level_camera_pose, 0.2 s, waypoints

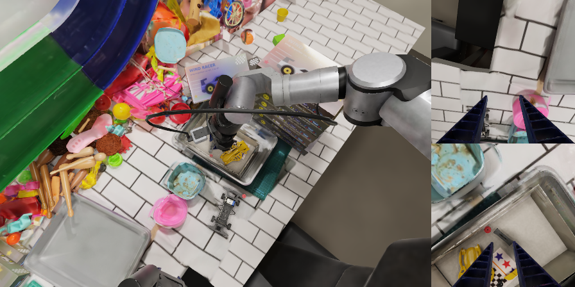R -6 724 261, -32 94 -13, -38 0 92, 32. L -121 644 -135, -1 100 -2, -93 -1 37, 51. Camera 771, 1 94 34, 100 -1 0
R498681315468594487462500592032 L470661216499600498407499537051

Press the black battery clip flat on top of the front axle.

R498683315468594487462500593033 L470661216499600498407499537052
